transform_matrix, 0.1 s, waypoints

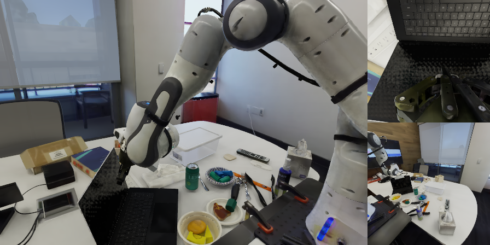R 586 359 157, 31 19 -93, -77 62 -13, 0. Camera -86 589 653, 74 -58 -34, -60 -80 3
matrix: -0.558 -0.771 0.309 0.586 -0.757 0.625 0.192 0.359 -0.341 -0.127 -0.932 0.157; gripper: 0.000

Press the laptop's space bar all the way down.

matrix: -0.567 -0.768 0.297 0.534 -0.750 0.631 0.199 0.324 -0.340 -0.110 -0.934 0.137
